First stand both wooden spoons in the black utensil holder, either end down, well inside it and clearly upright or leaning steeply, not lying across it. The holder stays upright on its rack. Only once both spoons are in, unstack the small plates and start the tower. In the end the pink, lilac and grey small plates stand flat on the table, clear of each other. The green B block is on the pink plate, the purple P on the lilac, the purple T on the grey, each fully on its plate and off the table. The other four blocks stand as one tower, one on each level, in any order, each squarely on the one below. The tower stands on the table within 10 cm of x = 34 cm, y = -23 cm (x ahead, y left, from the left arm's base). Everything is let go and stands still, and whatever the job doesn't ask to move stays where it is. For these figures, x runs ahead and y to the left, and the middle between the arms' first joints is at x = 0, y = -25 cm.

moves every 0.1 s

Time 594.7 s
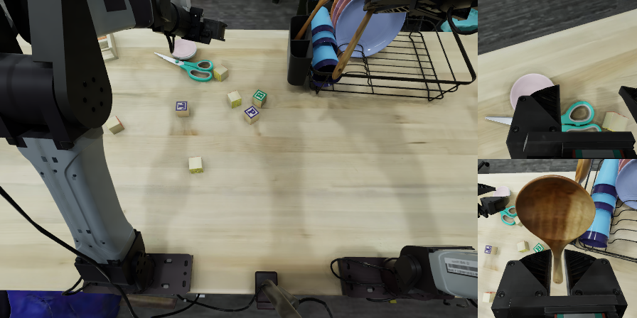C566 R555561348460563567591535521017 L476605391532567566592492463084

R480465531528487496490 L459511515494480506505
R479470533528487496490 L460523514491479506505
R481473531525488496490 L464526512491481506500
R480473531526487496490 L467525511491482505500
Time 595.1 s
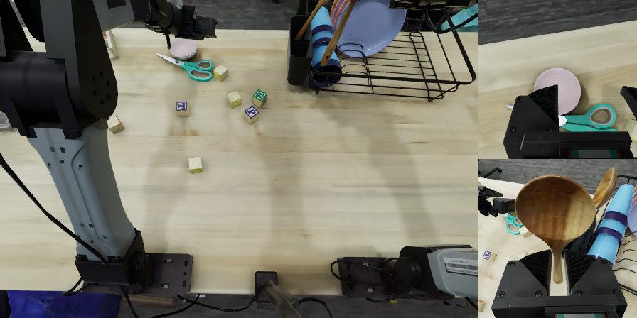C566 R548560355453553571588528538017 L466610396518573566598494479088

R482470529526488496490 L472519509493484505500
R482470527526489496490 L476513511495486505500
R485470523523490497490 L480509509497488504500
R488471520521492498490 L484506506498490504500
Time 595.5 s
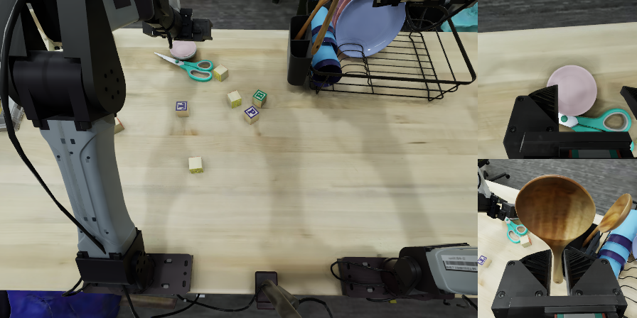C566 R543559361448545572585520549017 L462615398511577563599496488088

R490471518519493498490 L486504504499492503500
R491473517518493498490 L488502504499493503500
R491474516517493498490 L489501505500494503500
R491475515517494498490 L489502505500495503500
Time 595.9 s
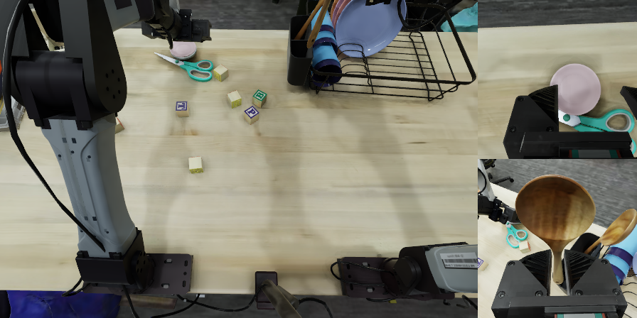C566 R540559364445541572583516554017 L461615398509577563600496491088

R493474514516495499490 L490502505500495503500
R493473512516496499490 L490501505500495503500
R495474511515496499490 L490501505500495503500
R497476510513497499490 L490500505500495502500
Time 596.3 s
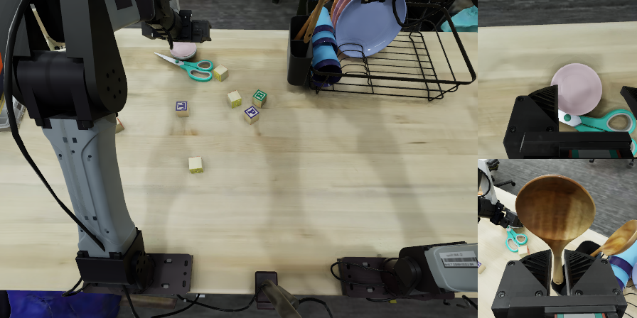C566 R539558365443538573581512557017 L461616398508578562600497492088

R498478509512497500490 L491500505500495502500
R499478508511498500490 L492500503500496502500
R499478508511498500490 L494501501500497502500
R500478507510498500490 L496501500
